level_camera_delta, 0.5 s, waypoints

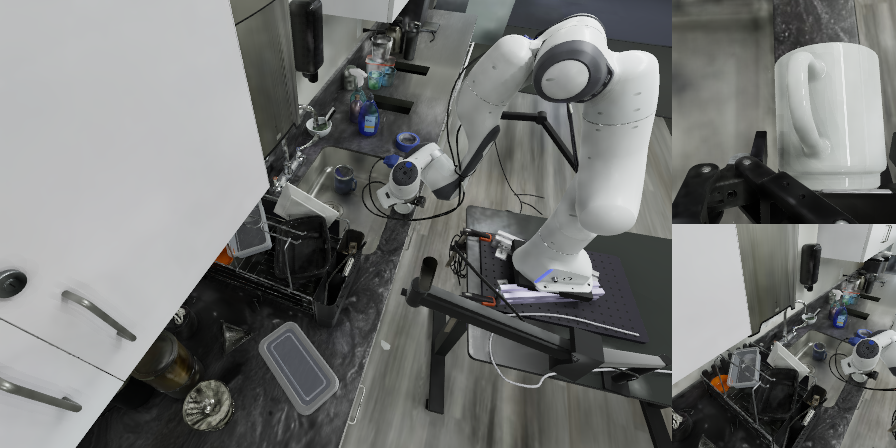R 255 876 832, 20 84 50, 91 3 -41, 87. Camera 1067, 0 77 63, 100 0 0

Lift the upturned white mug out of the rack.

R508489512430497527500
